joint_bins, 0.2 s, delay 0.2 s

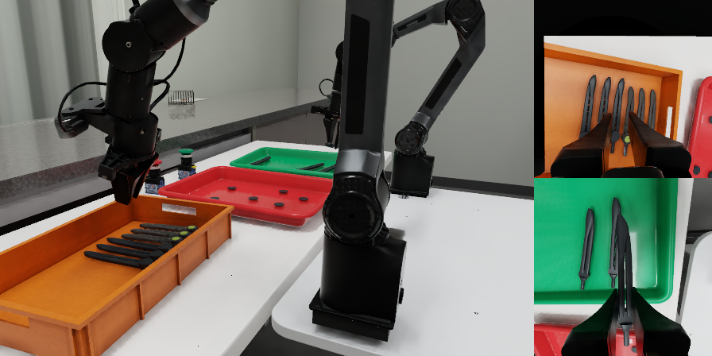R joints -2 67 -37 -1 58 94, 187 -300 95, 15 0 -99, -99 7 -15, 12. L joints 3 94 -58 -17 39 -2, 350 272 105, 34 -13 -93, 19 -96 20, 20. Camera -89 745 293, 39 -88 -27, -91 -41 0

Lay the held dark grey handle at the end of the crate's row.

127 129 127 144 125 117 0 125 130 124 119 138 122 83
